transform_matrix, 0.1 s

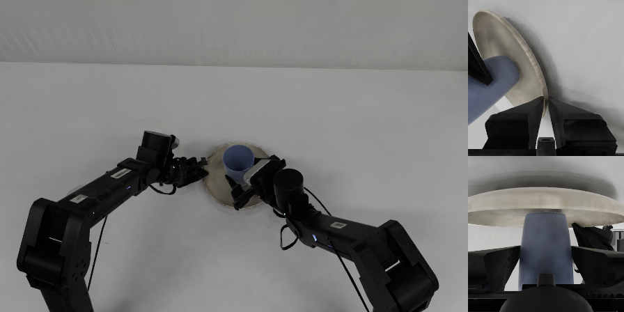R 421 0 61, 66 68 -33, -71 70 1, 72. L 423 95 22, 32 -63 -71, -2 74 -67, 7. Camera 12 -10 881, 48 3 -88, 4 -100 -1
right matrix: -0.233 -0.714 0.661 0.421 -0.227 0.700 0.676 0.000 -0.946 0.007 -0.325 0.061; gripper: 0.072
left matrix: -0.947 -0.016 0.319 0.423 -0.225 0.743 -0.631 0.095 -0.227 -0.669 -0.707 0.022; gripper: 0.007

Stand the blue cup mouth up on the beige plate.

right matrix: -0.201 -0.713 0.671 0.424 -0.206 0.701 0.683 0.002 -0.958 -0.001 -0.288 0.073; gripper: 0.050
left matrix: -0.948 -0.016 0.318 0.423 -0.224 0.742 -0.631 0.095 -0.226 -0.670 -0.707 0.022; gripper: 0.000
